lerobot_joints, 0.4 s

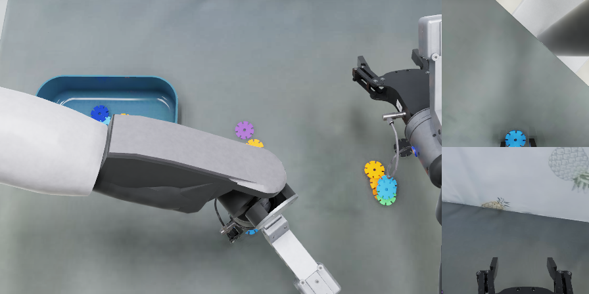R joints -8 11 2 -126 10 61 5, 469 -208 176, 82 14 -56, 16 -99 -1, 70. L joints -81 13 117 -105 -9 43 -55, 255 -18 23, -1 0 -100, -66 75 1, 34. Camera 147 -3 864, 27 4 -96, 4 -100 -3
{"right_j1.pos": -8.3, "right_j2.pos": 11.4, "right_j3.pos": 1.7, "right_j4.pos": -126.4, "right_j5.pos": 9.9, "right_j6.pos": 60.7, "right_j7.pos": 4.6, "right_grip.pos": 100, "left_j1.pos": -80.8, "left_j2.pos": 12.7, "left_j3.pos": 117.0, "left_j4.pos": -104.7, "left_j5.pos": -9.2, "left_j6.pos": 42.6, "left_j7.pos": -55.0, "left_grip.pos": 48}

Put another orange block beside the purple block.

{"right_j1.pos": -8.3, "right_j2.pos": 11.4, "right_j3.pos": 1.7, "right_j4.pos": -126.4, "right_j5.pos": 9.9, "right_j6.pos": 60.7, "right_j7.pos": 4.6, "right_grip.pos": 100, "left_j1.pos": -94.6, "left_j2.pos": 26.4, "left_j3.pos": 117.7, "left_j4.pos": -113.9, "left_j5.pos": -7.4, "left_j6.pos": 27.2, "left_j7.pos": -61.8, "left_grip.pos": 58}
